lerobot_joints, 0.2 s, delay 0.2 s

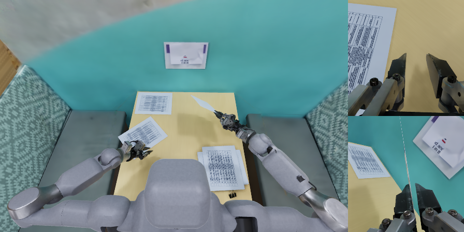R joints -43 6 7 117 35 0 -11, 555 -198 304, 76 61 -21, 56 -45 70, 9. L joints -5 -3 59 -127 -71 23 5, 405 181 96, 49 -54 -69, -71 -71 4, 25. Camera -83 -5 1198, 56 4 -83, 4 -100 -2
{"right_j1.pos": -43.4, "right_j2.pos": 5.8, "right_j3.pos": 6.7, "right_j4.pos": 116.6, "right_j5.pos": 35.4, "right_j6.pos": 0.3, "right_j7.pos": -11.4, "right_grip.pos": 10, "left_j1.pos": -4.5, "left_j2.pos": -3.0, "left_j3.pos": 58.7, "left_j4.pos": -127.2, "left_j5.pos": -71.3, "left_j6.pos": 23.2, "left_j7.pos": 4.9, "left_grip.pos": 28}

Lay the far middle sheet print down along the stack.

{"right_j1.pos": -50.4, "right_j2.pos": -13.0, "right_j3.pos": -2.1, "right_j4.pos": 124.7, "right_j5.pos": 29.9, "right_j6.pos": 10.4, "right_j7.pos": 6.2, "right_grip.pos": 0, "left_j1.pos": -5.0, "left_j2.pos": -3.5, "left_j3.pos": 58.4, "left_j4.pos": -123.7, "left_j5.pos": -68.9, "left_j6.pos": 25.5, "left_j7.pos": 9.2, "left_grip.pos": 30}
